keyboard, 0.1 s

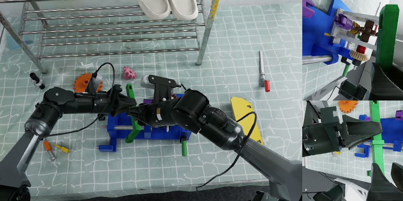R -29 641 255, -45 85 26, 89 46 5, 23. L -67 695 317, 82 53 22, 46 -84 28, 16. Camera 899, -1 90 43, 100 1 0

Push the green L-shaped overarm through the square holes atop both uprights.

L> x16
